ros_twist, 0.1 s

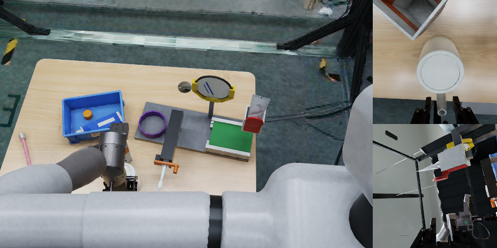R 274 -26 170, 49 79 38, -18 51 -84, 22. L 195 427 91, 1 0 -100, 10 -100 0, 36. Camera -147 225 1115, 49 4 -87, 8 -100 0

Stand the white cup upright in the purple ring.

right_twist: {linear: {x: 0.000, y: 0.000, z: 0.000}, angular: {x: 0.00, y: 0.00, z: 0.00}}
right_gripper: {position: 0.022}
left_twist: {linear: {x: 0.002, y: 0.004, z: -0.028}, angular: {x: 0.00, y: 0.00, z: 0.00}}
left_gripper: {position: 0.037}
